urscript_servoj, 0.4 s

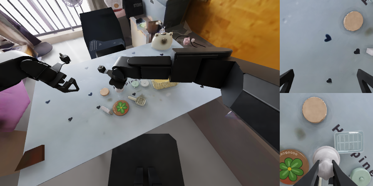R joints -65 2 92 -83 -66 -11 65, 507 156 84, 10 32 -94, 95 -30 0, 19. L joints 52 -78 -67 111 77 6 -68, 468 378 151, 18 -7 -98, -45 -89 -2, 99. Torso joints 100. Base. Camera 217 24 502, 50 2 -87, -1 -100 -2
servoj([-1.1313, 0.0277, 1.5993, -1.4517, -1.1571, -0.1869, 1.1379]) # right
rq_move(208) # right
servoj([0.8988, -1.3534, -1.1700, 1.9349, 1.3501, 0.1058, -1.1883]) # left
rq_move(2) # left
set_torso([0.100])
set_base([0.000, 0.000, 0.0000])

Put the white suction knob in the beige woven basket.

servoj([-1.1462, 0.1575, 1.5335, -1.5437, -1.1669, -0.1764, 1.1847]) # right
rq_move(255) # right
servoj([0.8823, -1.2934, -1.1952, 2.0028, 1.2946, 0.1481, -1.1880]) # left
rq_move(3) # left
